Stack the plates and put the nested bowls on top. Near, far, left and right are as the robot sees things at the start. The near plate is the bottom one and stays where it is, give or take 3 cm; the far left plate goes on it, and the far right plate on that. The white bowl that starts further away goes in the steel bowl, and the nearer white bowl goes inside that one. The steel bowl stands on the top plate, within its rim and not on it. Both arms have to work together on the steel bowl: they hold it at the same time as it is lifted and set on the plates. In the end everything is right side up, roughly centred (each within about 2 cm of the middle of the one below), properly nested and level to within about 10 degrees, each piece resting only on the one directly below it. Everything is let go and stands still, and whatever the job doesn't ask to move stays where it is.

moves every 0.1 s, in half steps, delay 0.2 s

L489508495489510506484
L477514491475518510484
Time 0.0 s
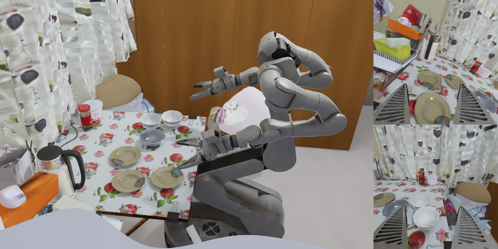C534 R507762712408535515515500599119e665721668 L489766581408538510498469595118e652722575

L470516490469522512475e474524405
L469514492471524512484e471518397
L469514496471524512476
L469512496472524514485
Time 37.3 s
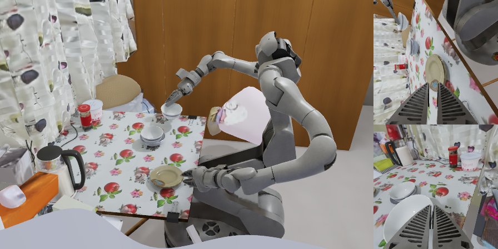C534 R471783719429552453457521588005e608750732 L496789572443554562536584460020e614698509

R497482494
R497494496
R497492496
R499494496
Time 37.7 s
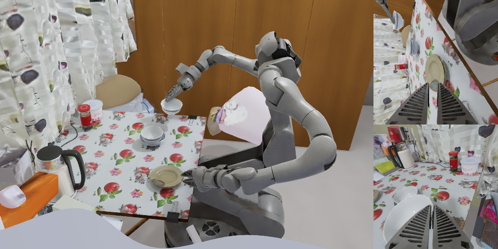C534 R471779719429552453456521588005e606749734 L496789572443554562536584460020e614698509

R499494494
R499494496
R500496498
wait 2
R484498476500496500496
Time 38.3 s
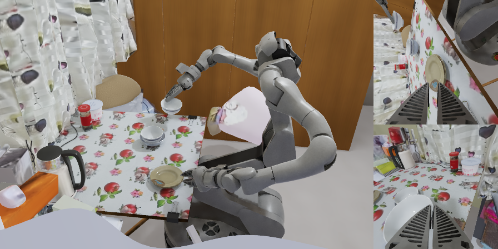C534 R471778719429552452456521587005e606749734 L496789572443554562536584460020e614698509

R471498454498494498496
R462496443498494498496
R458496445500494498496
R458494445498494498496
R458494447498494498496
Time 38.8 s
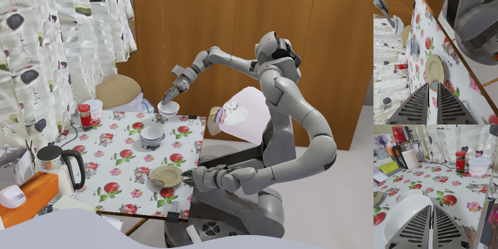C534 R465779707433553448452522585005e598750733 L496789572443554562536584460020e614698509

R456494444497494496496
R456494444497494496496
R454490446498494498496
R456492444500494498496
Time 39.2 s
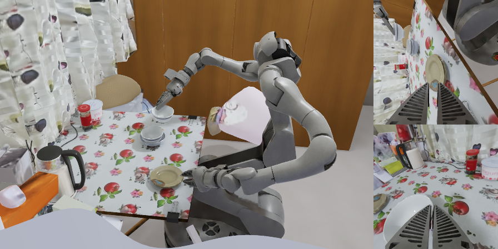C534 R458779696437554444449525582005e588751732 L496789572443554562536584460020e614698509

R456492446500494498496
R456502448498494498496
R454512448498494498496
R467508464
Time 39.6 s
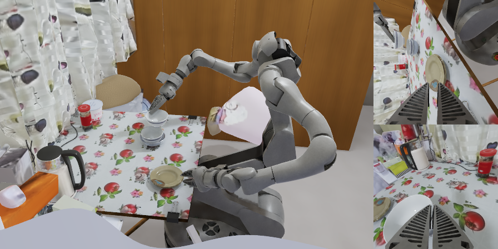C534 R451778684441554440445527579005e577751729 L496789572443554562536584460020e614698509

R478518485
R487540494e506502501
R493548495e508502503
R498540500
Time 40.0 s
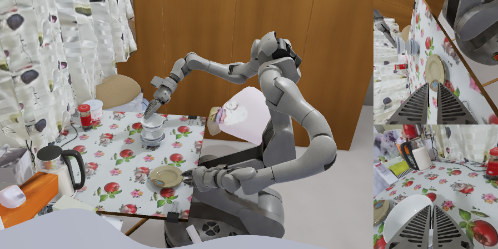C534 R445783677443554438443528577005e572751726 L496789572443554562536584460020e614698509

R500534500
R500530502
R500526500
R502522500
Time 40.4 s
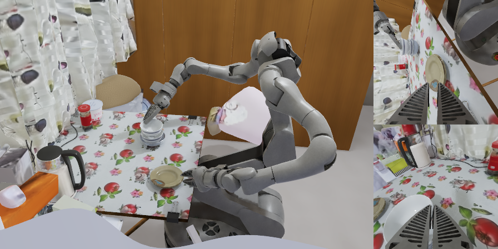C534 R444788677442554439444528578005e573751726 L496789572443554562536584460020e614698509

R502520500
R502520498
R504520497
R504518497
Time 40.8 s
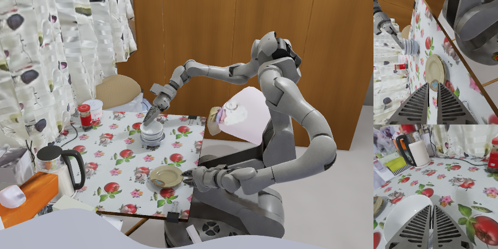C534 R444791677442554439444528578005e574752726 L496789572443554562536584460020e614698509

R502514500
R502510500
R502508498
R502506498
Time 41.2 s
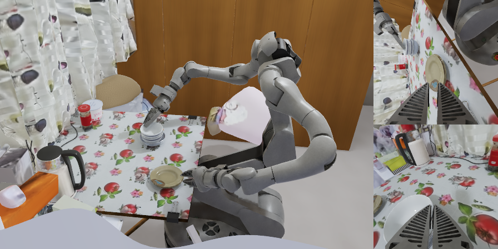C534 R444793677442554439444528578005e574752725 L496789572443554562536584460020e614698509

R502506498
R502506500
R502506500
R502504500
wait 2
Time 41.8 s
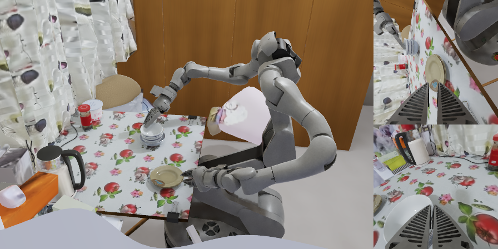C534 R445794677442554439444528578005e574752725 L496789572443554562536584460020e614698509

hold
R500500500500498500514
R500500500500498498512
R495478507502498500515
R493456509502498502507
R493448507510492515500
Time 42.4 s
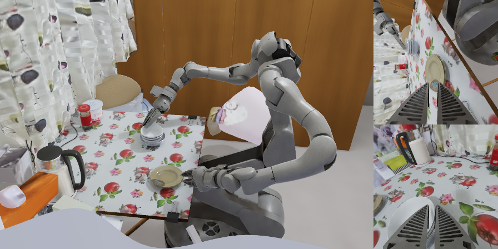C534 R445794677443554438443528577016e574752726 L496789572443554562536584460020e614698509

R495454507516484524500
R505472507518482528500
R512484510520482527500
R526498511520482527500
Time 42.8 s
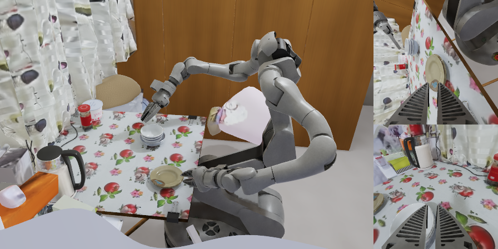C534 R443785678441552438435515575021e575750730 L496789572443554562536584460020e614698509

R534506511518482528500
R538512511518480528500 L487502526502504500500
R538512511520480527500 L475504554504508501500
R532510512517484522500 L465500564507508505500
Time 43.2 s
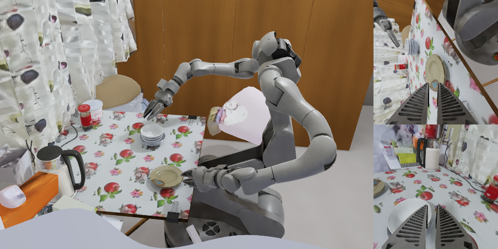C534 R447783680438548437426490566021e584749735 L496789573444554563536584460020e612699509

R528512510513488518500 L460498562507508505500
R524510511513488518500 L458498560505508505500
R515508508507494509500 L469494535503504506500
R514506510507494509500 L469494535503504506500
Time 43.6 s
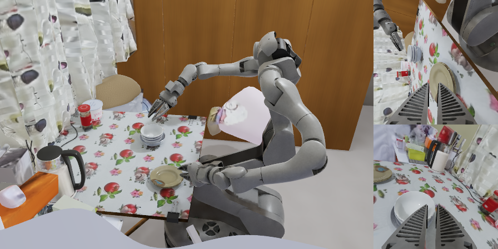C534 R453784682438544436422471555021e592747737 L492791587448551569533586461020e604703508

R516506512512490516500 L467502551505506503500
R520508511513488518500 L458500560505508505500
R513506508507494509500 L466494533503504506500
R514506510508494511500 L464492533503504506500
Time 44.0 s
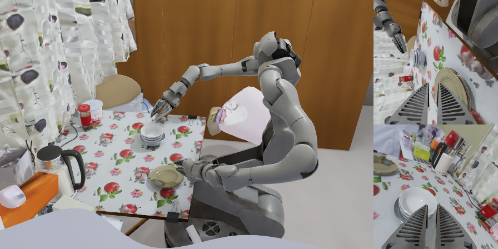C534 R457785683437542434423457547021e596746739 L487792599451547573529588463020e594706507

R518504512512490516500 L465500551505506505500
R522508511513488518500 L456494561505506507500
R511506509507494509500 L462490532503502506500
R513506508507494509500 L460490534503504506500
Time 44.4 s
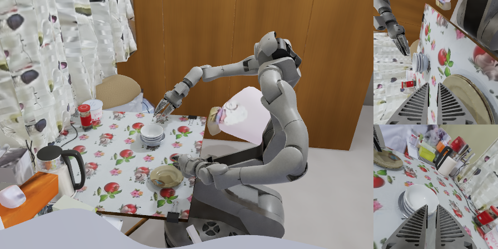C534 R460785684437540433425446538021e598746739 L483793609453544577525590464020e584710508

R516504512512490516500 L463498552505506503500
R522506511513488518500 L452490557505506507500
R522506513513488520500 L446486558505506509500
R524510513516486524500 L446490558505506509500
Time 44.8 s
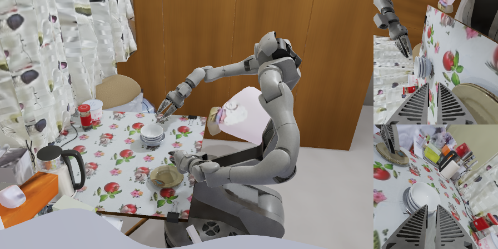C534 R463786685438538432429436530021e600745740 L479794620457541581523591466020e575715510

R518508510512490516500 L455488543503506508500
R516510510513488518500 L463490540503506506500
R518516512517484524500 L468498545503506506500
R515518508518482528500 L470502545505506505500
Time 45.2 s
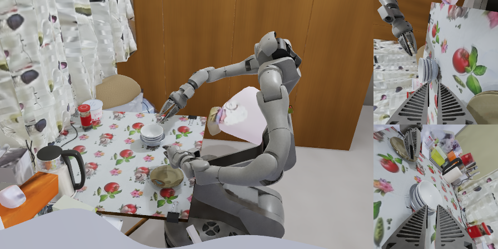C534 R467788687438536430437424516021e600745740 L472794630459537584518593468020e567723515

R511518505516482528500 L473504538505504503500
R506520503516484528500 L478508529505504503500
R500520502516484528500 L481510525
R496516503513486522500 L484512518503502504500
